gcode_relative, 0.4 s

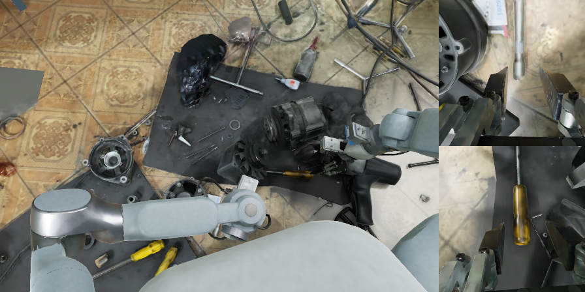R 287 -341 89, 9 51 -86, 91 -39 -13, 45. L 216 -39 90, 8 11 -99, -61 -78 -13, 31. Camera 100 13 1183, 29 -9 -95, -31 -95 0

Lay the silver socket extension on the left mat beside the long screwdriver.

T1 G91 G1 X0.0 Y0.0 Z0.0 A0.0 B0.0 C0.0 S44.3
T2 G91 G1 X0.2 Y0.9 Z-9.1 A0.0 B0.0 C0.0 S30.6
